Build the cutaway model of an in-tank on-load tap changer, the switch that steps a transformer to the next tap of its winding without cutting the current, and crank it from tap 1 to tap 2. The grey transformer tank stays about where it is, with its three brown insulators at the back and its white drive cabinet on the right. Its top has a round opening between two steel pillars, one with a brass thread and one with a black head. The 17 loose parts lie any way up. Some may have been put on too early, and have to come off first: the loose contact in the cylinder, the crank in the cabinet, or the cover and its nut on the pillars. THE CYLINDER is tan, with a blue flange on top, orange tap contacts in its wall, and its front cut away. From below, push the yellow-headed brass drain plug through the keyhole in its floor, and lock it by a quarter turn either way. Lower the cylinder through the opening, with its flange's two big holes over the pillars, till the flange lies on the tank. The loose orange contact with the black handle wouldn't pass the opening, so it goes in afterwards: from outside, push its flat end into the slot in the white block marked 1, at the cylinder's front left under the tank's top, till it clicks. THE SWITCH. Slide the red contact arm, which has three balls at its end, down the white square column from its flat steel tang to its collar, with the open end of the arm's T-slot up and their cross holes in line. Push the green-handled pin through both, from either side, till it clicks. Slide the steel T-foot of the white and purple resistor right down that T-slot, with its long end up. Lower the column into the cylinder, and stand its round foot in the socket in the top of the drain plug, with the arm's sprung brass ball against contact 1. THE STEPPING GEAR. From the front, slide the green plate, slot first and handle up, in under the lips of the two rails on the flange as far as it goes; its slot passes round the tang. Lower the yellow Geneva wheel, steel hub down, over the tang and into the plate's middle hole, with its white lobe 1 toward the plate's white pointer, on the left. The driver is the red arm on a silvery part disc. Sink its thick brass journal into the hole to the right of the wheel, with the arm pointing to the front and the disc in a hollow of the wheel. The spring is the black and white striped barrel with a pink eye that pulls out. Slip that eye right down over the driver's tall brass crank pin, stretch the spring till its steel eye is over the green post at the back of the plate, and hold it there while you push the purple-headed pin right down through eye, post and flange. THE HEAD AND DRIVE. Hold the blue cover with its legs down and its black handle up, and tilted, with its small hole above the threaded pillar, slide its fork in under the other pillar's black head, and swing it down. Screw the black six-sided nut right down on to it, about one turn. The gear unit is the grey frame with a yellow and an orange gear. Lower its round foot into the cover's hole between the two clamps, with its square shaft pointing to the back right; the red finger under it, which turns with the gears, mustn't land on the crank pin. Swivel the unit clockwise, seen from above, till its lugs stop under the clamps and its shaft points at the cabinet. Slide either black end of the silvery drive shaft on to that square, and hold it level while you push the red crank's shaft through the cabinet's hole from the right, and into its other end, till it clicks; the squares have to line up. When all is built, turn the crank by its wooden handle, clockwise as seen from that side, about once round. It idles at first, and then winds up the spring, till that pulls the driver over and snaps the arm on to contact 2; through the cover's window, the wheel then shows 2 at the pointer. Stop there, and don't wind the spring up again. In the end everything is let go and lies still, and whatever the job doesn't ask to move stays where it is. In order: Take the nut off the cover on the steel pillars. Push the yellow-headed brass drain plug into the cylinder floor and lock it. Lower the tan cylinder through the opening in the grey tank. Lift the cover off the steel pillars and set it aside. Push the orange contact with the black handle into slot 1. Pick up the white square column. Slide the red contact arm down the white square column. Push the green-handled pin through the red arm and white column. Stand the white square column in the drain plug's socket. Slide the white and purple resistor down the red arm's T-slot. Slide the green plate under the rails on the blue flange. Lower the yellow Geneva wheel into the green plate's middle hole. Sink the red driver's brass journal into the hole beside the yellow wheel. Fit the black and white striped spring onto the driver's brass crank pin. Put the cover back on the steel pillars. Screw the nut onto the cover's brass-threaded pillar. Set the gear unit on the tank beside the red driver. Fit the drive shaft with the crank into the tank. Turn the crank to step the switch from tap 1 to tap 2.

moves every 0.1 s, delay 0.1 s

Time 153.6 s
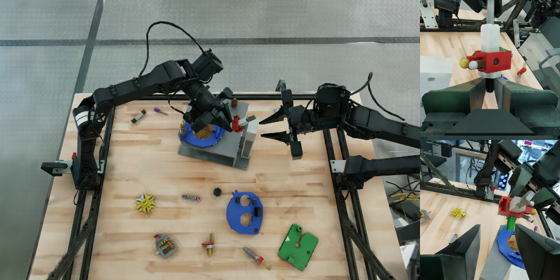C564 R533678339403523493488477597032 L516688344570548446457467416010

R527485474520488520500 L531488482530498475491
R520489481515491515500 L535484478530496474492
R510495491508496507500 L534490478522496479492
R503498497503499502500 L530494479514497484492
L517499489506498492491
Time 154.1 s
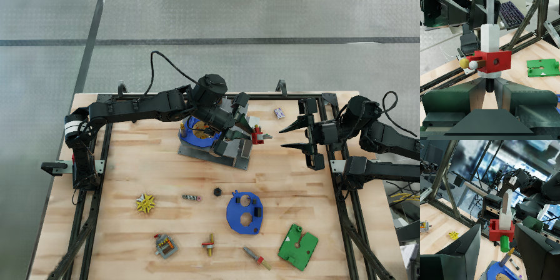C564 R543672329402500480483449584032 L532683334588537469458525413010

L506502497
hold
hold
hold
hold
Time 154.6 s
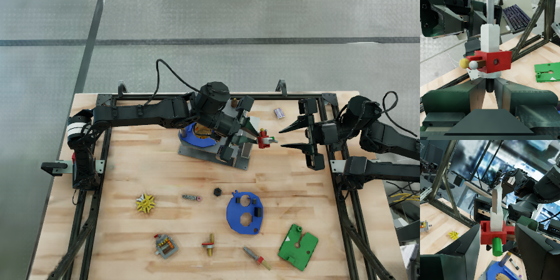C564 R543672329402500480483449584032 L535683333590534472461530413010

R493500500
R486501499500499500500
R487499498
R489499499
R491500499
R492499498
